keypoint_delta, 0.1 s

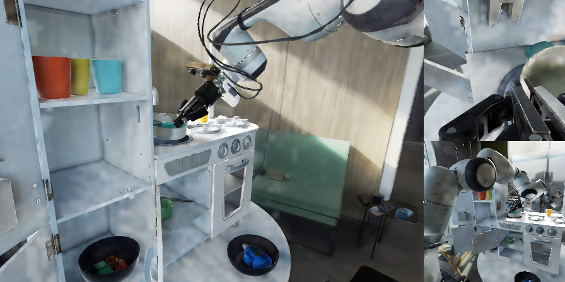R -99 160 764, -66 62 -43, -57 -5 82, 7. Camera 672, 1 27 96, 100 -4 0

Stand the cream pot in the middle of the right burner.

R497498502498497499505498488
